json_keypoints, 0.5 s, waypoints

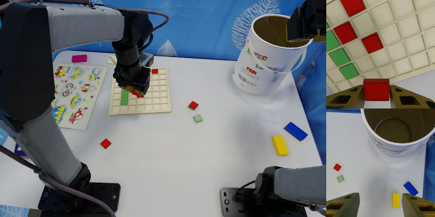R 274 -270 301, 45 1 -90, 0 -100 -1, 44. L 306 112 74, 6 -2 -100, -29 -96 0, 23. Camera -81 6 554, 55 3 -83, 4 -100 -1
{"right": {"points": [220.2, -271.4, 408.4, 273.6, -238.0, 301.5, 273.6, -301.5, 300.5]}, "left": {"points": [299.1, 114.8, 194.2, 299.8, 92.0, 74.4, 312.4, 133.0, 74.4]}}

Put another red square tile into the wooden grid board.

{"right": {"points": [220.2, -271.4, 408.4, 273.6, -237.3, 301.4, 273.6, -302.1, 300.4]}, "left": {"points": [418.1, 92.6, 184.7, 430.1, 72.1, 65.4, 429.0, 111.8, 65.1]}}
